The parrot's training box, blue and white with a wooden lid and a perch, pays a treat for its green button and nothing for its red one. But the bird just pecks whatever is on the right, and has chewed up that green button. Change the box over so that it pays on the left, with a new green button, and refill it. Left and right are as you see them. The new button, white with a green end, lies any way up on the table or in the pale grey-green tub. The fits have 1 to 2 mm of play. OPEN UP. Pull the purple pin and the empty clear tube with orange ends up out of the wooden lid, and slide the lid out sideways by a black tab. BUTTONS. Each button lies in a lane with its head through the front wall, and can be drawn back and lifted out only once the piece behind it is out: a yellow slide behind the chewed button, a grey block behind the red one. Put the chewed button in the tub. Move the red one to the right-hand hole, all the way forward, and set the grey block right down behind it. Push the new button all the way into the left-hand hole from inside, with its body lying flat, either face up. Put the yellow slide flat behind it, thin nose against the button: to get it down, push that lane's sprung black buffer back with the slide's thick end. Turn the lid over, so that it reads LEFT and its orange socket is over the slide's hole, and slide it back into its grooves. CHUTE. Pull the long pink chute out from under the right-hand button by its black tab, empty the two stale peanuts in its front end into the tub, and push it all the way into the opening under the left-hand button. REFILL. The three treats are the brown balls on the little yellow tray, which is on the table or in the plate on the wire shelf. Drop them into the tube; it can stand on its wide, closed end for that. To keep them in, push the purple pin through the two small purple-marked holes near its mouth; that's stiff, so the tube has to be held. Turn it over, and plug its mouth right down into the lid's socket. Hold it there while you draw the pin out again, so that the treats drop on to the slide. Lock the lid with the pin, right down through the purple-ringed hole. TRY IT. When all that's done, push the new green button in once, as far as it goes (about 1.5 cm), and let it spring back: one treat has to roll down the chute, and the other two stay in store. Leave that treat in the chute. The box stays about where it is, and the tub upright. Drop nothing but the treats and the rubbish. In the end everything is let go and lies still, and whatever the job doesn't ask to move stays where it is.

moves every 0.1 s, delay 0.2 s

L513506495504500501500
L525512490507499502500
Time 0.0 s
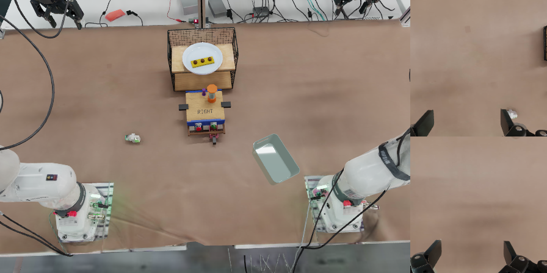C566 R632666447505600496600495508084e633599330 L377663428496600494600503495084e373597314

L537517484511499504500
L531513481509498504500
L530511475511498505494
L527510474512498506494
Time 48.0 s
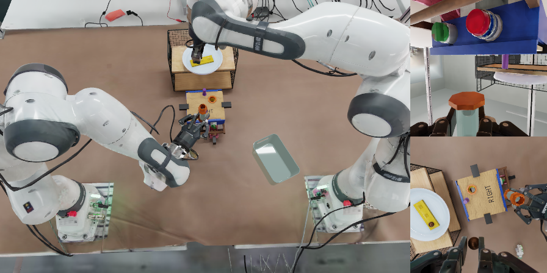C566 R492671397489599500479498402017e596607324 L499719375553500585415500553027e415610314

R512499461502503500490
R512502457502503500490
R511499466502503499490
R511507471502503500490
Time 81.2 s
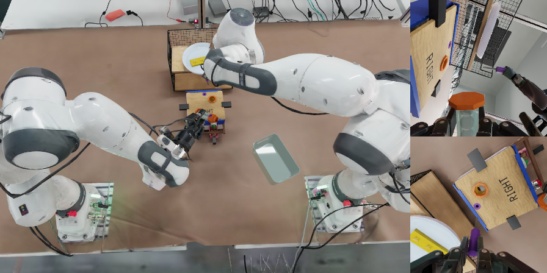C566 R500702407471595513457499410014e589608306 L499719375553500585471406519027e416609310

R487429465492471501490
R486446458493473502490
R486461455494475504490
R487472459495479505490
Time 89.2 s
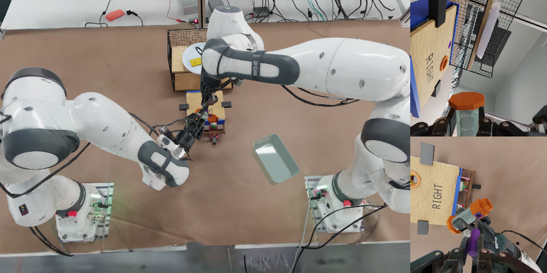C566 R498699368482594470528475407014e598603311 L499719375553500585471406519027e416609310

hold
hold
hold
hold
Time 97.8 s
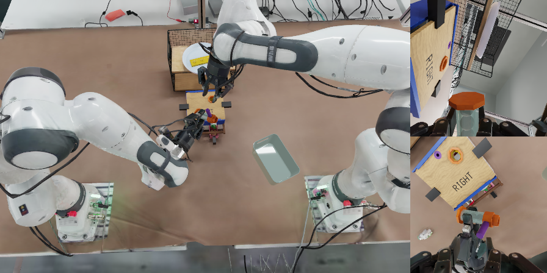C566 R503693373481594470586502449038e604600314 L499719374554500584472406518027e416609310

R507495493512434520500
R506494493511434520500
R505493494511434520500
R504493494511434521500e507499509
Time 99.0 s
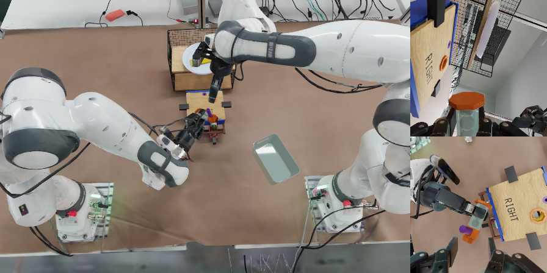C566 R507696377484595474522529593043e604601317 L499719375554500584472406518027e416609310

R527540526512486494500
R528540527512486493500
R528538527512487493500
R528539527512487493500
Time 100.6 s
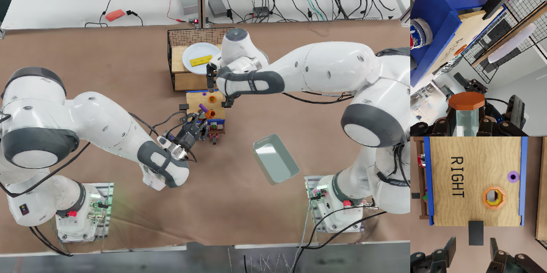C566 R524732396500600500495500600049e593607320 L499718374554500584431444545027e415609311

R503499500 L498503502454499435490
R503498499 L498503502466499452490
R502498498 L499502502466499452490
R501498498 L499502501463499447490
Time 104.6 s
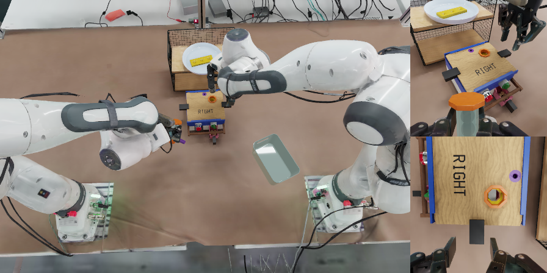C566 R524732396500600500493500600049e594607320 L471718358539567563589490455027e379595282

L489493499500497499490
L490492500
L493492501
L497492501
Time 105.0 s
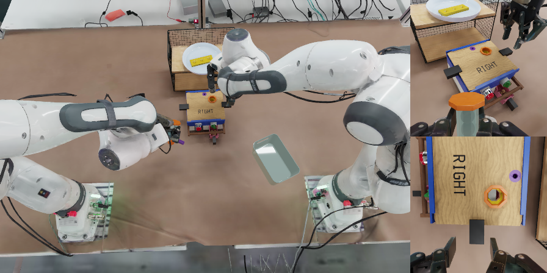C566 R524732396500600500493500600049e594607320 L469718358538568562590490457027e379595281

L500495500
L502499500
L502502499
L502503500
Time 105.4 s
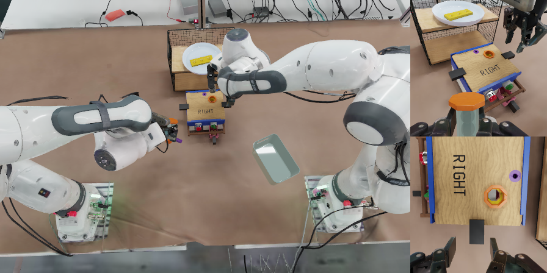C566 R524732396500600500493500600049e594607320 L468716358538567564590490458027e377595277

L502503500
L502503500
L502503500
L502503500
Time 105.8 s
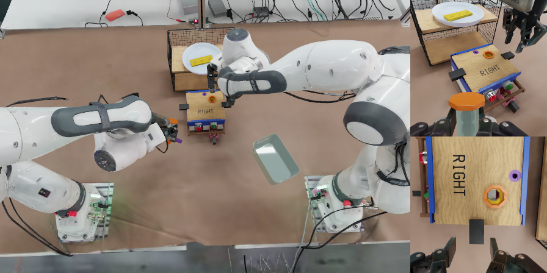C566 R524732396500600500493500600049e594607320 L468715358538567564590490457027e377596276

L502503500
L502503500
L502503500
L492510505492497502490
L482517510484494504490
L476526517478491506490
L473532523476490507490
L476538523475490507490
L480544519474490507490
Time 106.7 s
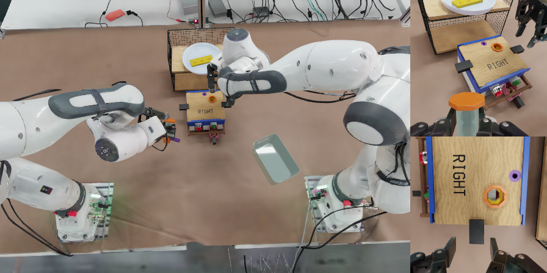C566 R524732396500600500493500600049e594607320 L464719360531576557593487466027e379595279

L485548515474490507490e508499566
L489551512474490509490
L492553512475489511490
L497549514476489511490
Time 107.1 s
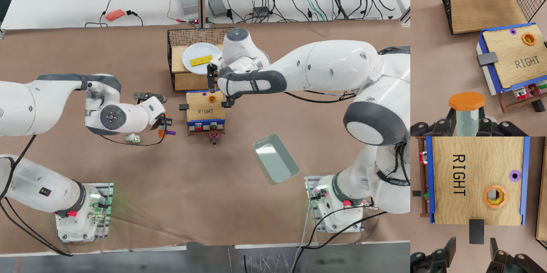C566 R524732396500600500493500600049e594607320 L457728369521589541597485482027e380594292

L501545517478489511490
L503543519479489512490
L503544518483491510490
L504542516488494508490
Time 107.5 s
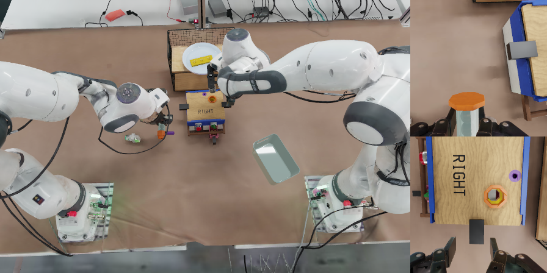C566 R524732396500600500493500600049e594607320 L453741372509598520600491498027e386596306

L504536512492496505490
L502532507495498504490
L501526505497499503490
L501521504
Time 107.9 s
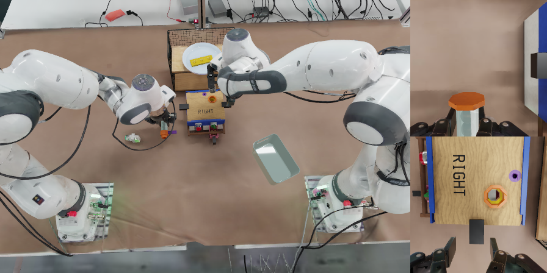C566 R524732396500600500493500600049e594607320 L453752376501600508600498507027e394601317

L501514504
L501512504
L501512504
L502513503
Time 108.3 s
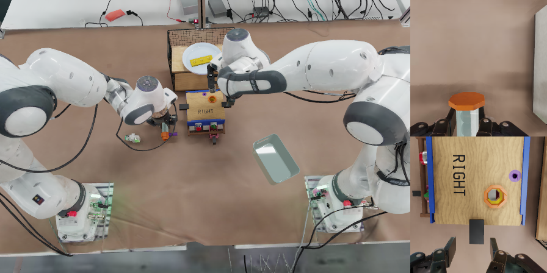C566 R524732396500600500493500600049e594607320 L453757376500600505600500507027e398604322

L502514503
L502515503
L502514504
L502511504
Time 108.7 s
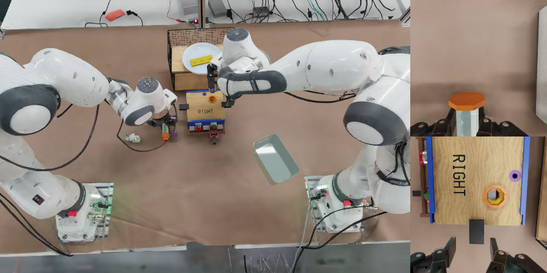C566 R524732396500600500493500600049e594607320 L453759376500600505600499508027e399605323

L502508504
L502506504
L502504503
L501504503
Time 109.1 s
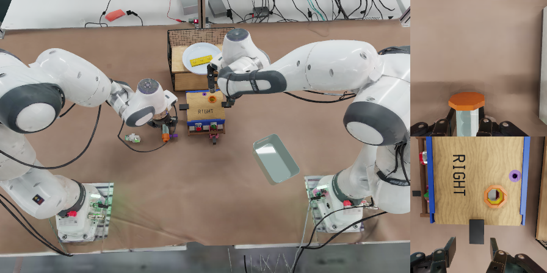C566 R524732396500600500493500600049e594607320 L453761377500600505600499508027e400606325

L501503501
L500502501
hold
L500500500500500500532
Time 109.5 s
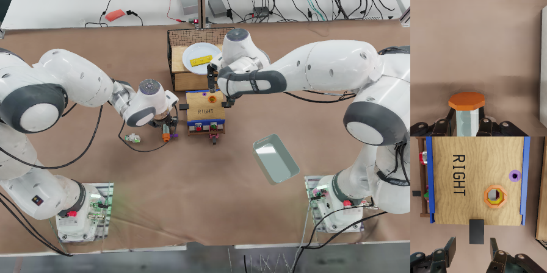C566 R524732396500600500493500600049e594607320 L453762377499600506600500507027e401607325

L499499500500500500532
L499499500500500500532
L499499500500500500524
L499499499500500500511
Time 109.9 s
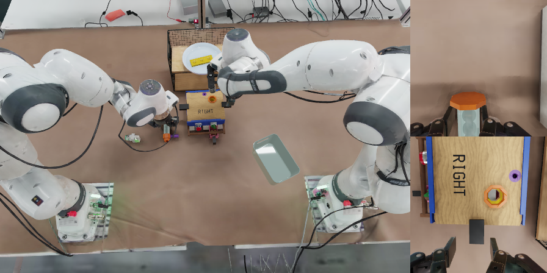C566 R524732396500600500493500600049e594607320 L453763377499600506600500507041e402607326

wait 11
R500505500 L499484499
R500509501 L498469498
R500513501 L498456497
R498516502 L490446496
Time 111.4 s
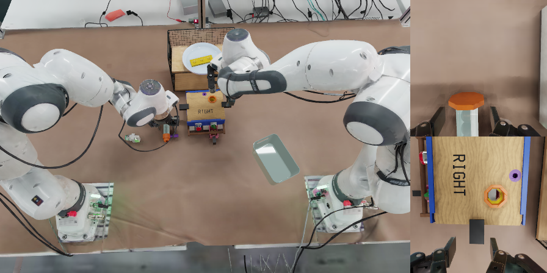C566 R525732396500600500493500600049e594607320 L453762378499600506600500507059e401606325

R497518502 L484443495
R495519501 L478444493
R494519501 L473447491497501499495
R493519500 L472450490497501499495
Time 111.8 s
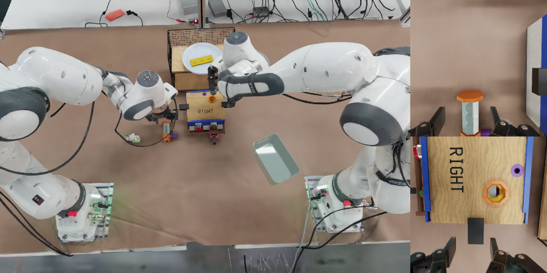C566 R526735396502600501493499600049e592608321 L452749380498600508600501508059e394601318

R494519501499500503500 L473452489497502498495
R494515501499500503500 L474452490497502498500
R495510501498500503500 L475452490497502498500
R495506501498500503500 L476455491497502498500
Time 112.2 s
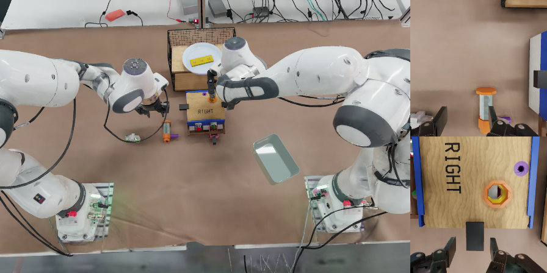C566 R526740396503600502493498600049e590609321 L445735380497600508600502508054e385596307

R494503501498499503500 L482465491497502497500
R494503501498499504500 L486471490497502497500
R494503501498499504500 L488476489496502497500
R495502501 L490478490496502497500
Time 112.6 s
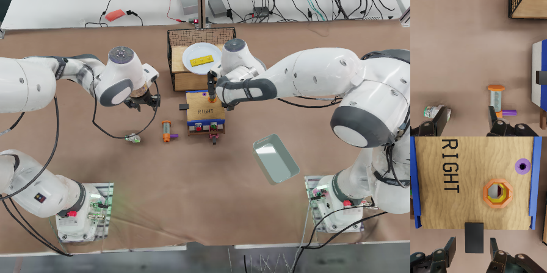C566 R526741396503600502494499600049e589610321 L438724381497600509600503509054e377594297

R497501501 L492479491496502497500
R497500501 L494481491496502496500
R497500500 L496483490496502496500
R498500500 L497485490496503496500
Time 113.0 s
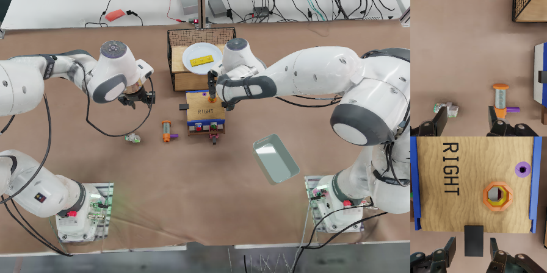C566 R525742396500600500493500600049e589610322 L434718381496600509600503509054e374594293

L497486490497503496500
L498486491497503496500
L498487491496502497500
L499489490496502497500
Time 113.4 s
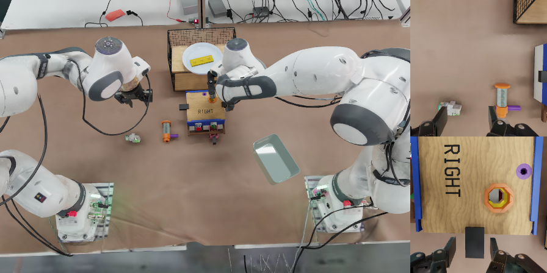C566 R524742396499600500493500600049e589610322 L432715381496600509600503509054e372594290

L500491491496502497500
R500500501500500499460 L502493491497503496500
R500500501500500499460 L502494491497503496500
R501500501500500499460 L503494491496503496500
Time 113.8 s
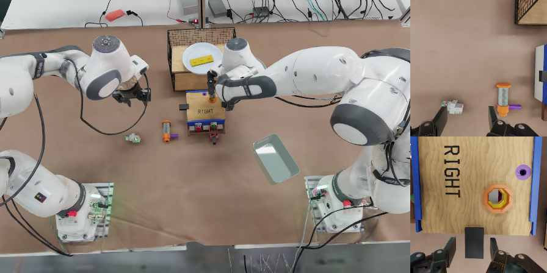C566 R524742396499600500493500600049e589610322 L431714380496600509600503509054e371594289

R501500500500500499467 L503495491496503496500
R501500500500500499474 L502495492497502497500
R501500500500500499474 L501496495498502498500
R501500500500500499474 L501498496
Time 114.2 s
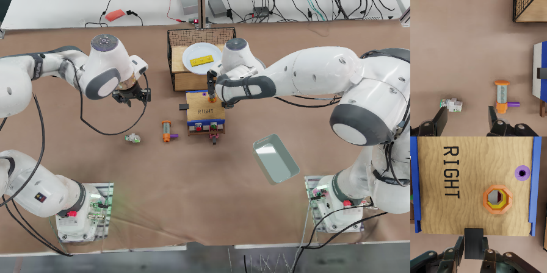C566 R524742397499600500493500600026e589610322 L432713379498600507600501508054e370594288

L500500498
hold
hold
hold
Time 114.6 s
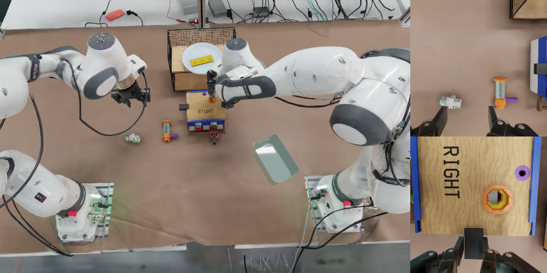C566 R524742397499600500493500600026e589610322 L432712378500600506600500507054e369594287

hold
hold
hold
hold
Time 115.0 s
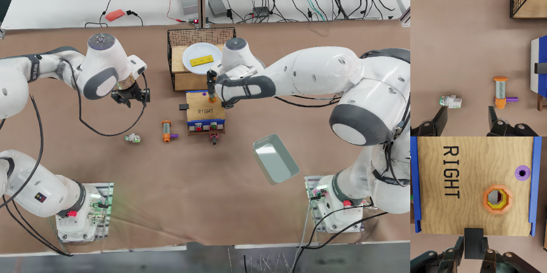C566 R524742397500600500493500600026e589611322 L432712378500600505600500506054e369594287

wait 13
R515500500
R529500501
R542500501
R554500501
R562500501
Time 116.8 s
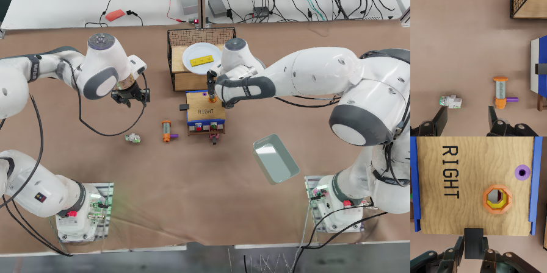C566 R525742397501600500493500600027e589610322 L432712378500600505600500507054e369594287

R563499500
R562499499
R560498497500500503490
R557498496500500504490 L501499501500520501500
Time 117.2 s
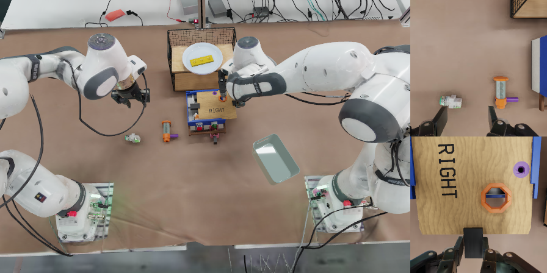C566 R539742399503600500493500600027e594607322 L432712378499600505600500507054e370594287

R555497495500500504490 L501499502500540502500
R553497495500500505490 L502499501500555503500
R552496494500500505490 L502499500501562504500
R549494494500499506490 L502500500501564504500
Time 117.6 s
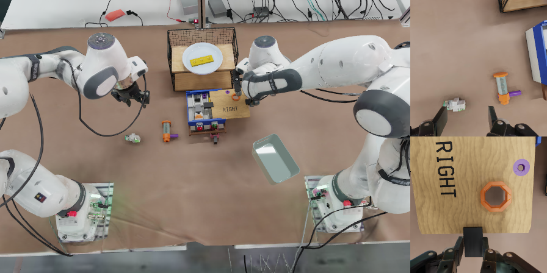C566 R554743401505600500494500600027e601604323 L432712378500600505599501483054e369594287

R545493493500499507490 L501500500502566505500
R542488493500499507490 L500500501502566506500
R540484492500498508490 L500499502503565506500
R525483490500498508490 L500499502502547505500
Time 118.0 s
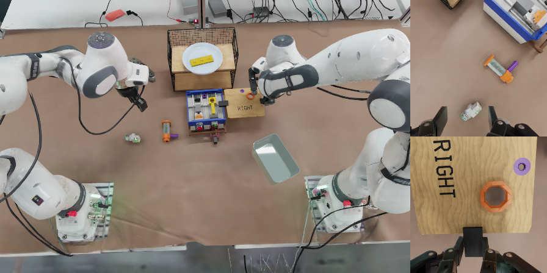C566 R571744403507600500495500600027e608601324 L432712378502600504567502426054e368594289

R512476490500498517490 L500499502502548505500
R503471490500498525490 L499499502502554505500
R497465492500498531490 L499499501502562505500
R492461492500499535490 L499499501502565505500
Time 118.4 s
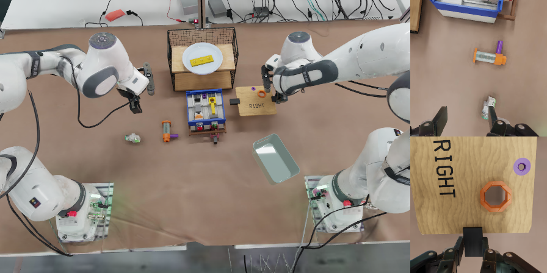C566 R583741404505600500495501600027e618598324 L432712378502600504518504402054e366594291

R485462493500499535490 L514499505502551505500
R480464494501499533490e558497483 L528498509502537504500e519499516
R477468494501499530490e546499486 L538498513502526504500
R476473497501499527490 L545501516502522504500
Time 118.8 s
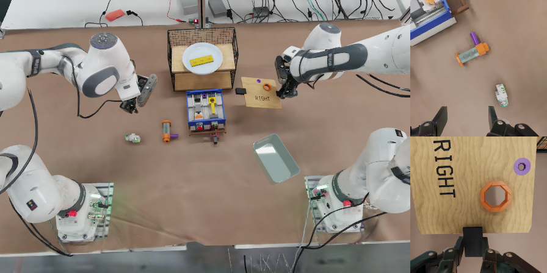C566 R584733405480598498494501600027e632596322 L434712378502600503461504408054e366594293

R475476500500499526490 L549503516500520503500
R476478503500499525490 L549504514499518503500
R474478507501499525490 L551503514499518502500
R472479512501500525490 L552502513498518502500
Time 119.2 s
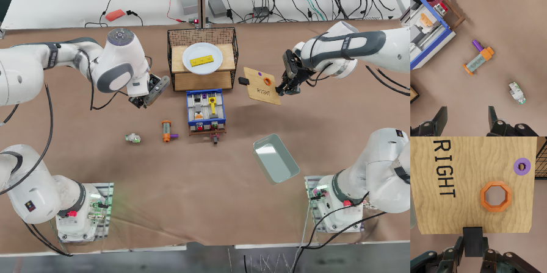C566 R581728405459591496494501600027e638596321 L445712383501600505440505420054e373594299

R473481514501500523490 L550500511498517502500
R475486517502500522490 L550499510497517502500
R477491520502500520490 L550499509497517502500
R480495521503500518490 L548498509497517502500
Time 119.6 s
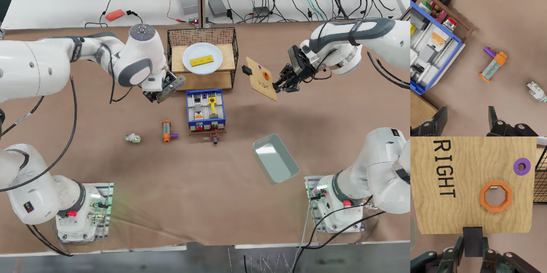C566 R574723407438578494494502600027e637597323 L458713389500600505427504432054e384596306

R482500523503500516490 L549499509497517501500
R482504524503500516490 L550499509497517501500
R483505524503500516490 L548499509498517501500
R483505525503501517490 L549500509498517502500
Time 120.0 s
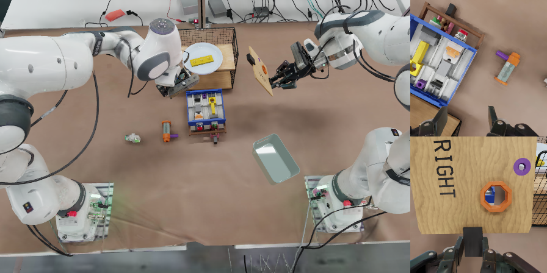C566 R568720410423564493493503600027e621599326 L471713393501600504416503445054e394600312

R483503525503501519490 L550501509497517502500
R483499525503502520490 L549501509497517502500
R483499526503502521490 L550505510497517501500
R483499526503503522490 L550508510497517501500
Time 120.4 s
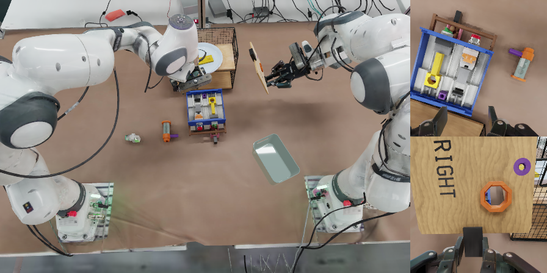C566 R563722414415551491491503600027e606606335 L484713398500600503408502461054e404605317

R483500526503503521490 L548509510497516501500
R485505525503503521490 L541518508497517501500
R487507523504503521490 L535524507497516500500
R489508522504503520490 L527527505497515500500
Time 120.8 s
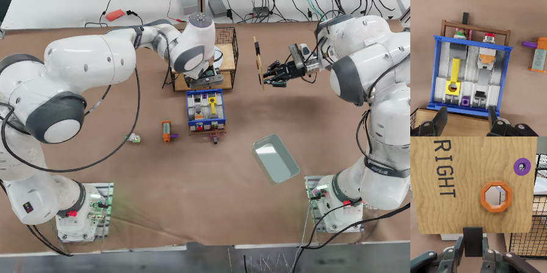C566 R559723417406534490491504600027e601615345 L497717402500600502403500477054e413612323

R493506520504503515490 L519520503498511500500
R495504518504503514490 L514516501498506499500e507514514
R495501517505504513490 L511512499499503499500e503509511
R495498516505504513490 L509510499
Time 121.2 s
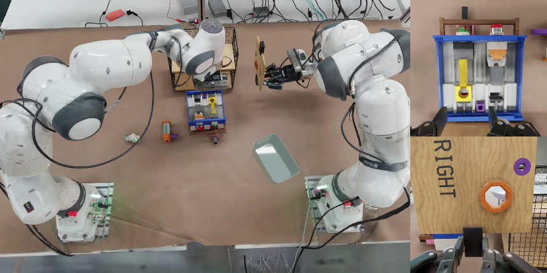C566 R556728419402519489490505599027e599624355 L504726404499600500400499491054e419620328

R497498515505505511490 L506508501
R498497515505505510490 L505506502
R499496515505505510490e500514511 L505505501
R498496515505505509490e499514510 L505505501
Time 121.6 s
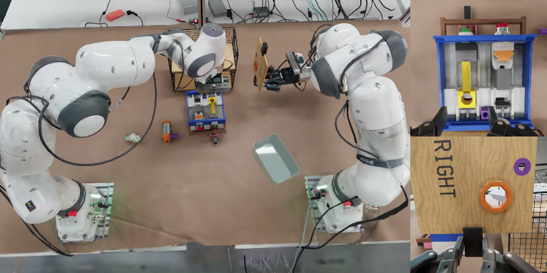C566 R555730420401511489489505599027e598630360 L505731404500600498400500491054e420622331

R498497515505505509490 L504505501
R499498514505505508490 L504505501
R500497514505505507490 L504502501
R501495514505505506490 L504499501
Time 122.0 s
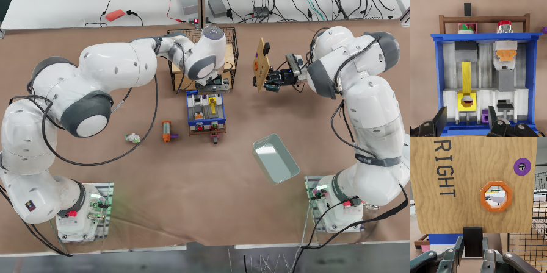C566 R554731420401505489489505599027e597634363 L506734404500600498400500492054e421623332

R501492514506505505490 L504497501
R500491514506505505490 L504495501
R500490514505506505490 L503495501
R500491513505506505490 L503495500
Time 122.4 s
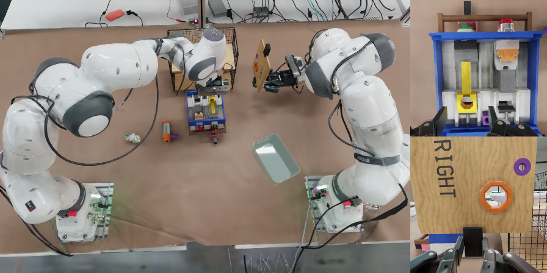C566 R554732421401504488488505599027e597636364 L506735404500600498400500492054e421624332

R501492510504505504490 L502496501
R501494507503503503490 L501497501
R500496503 L499498501
R499497501
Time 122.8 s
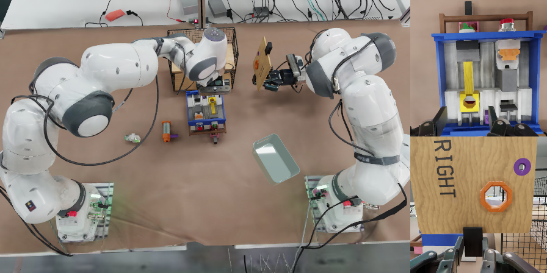C566 R554731423400501492492501600027e598636364 L507734404500600499400500493054e421624332

R498498500
R498498499
R499498500
R499498500 L499499498
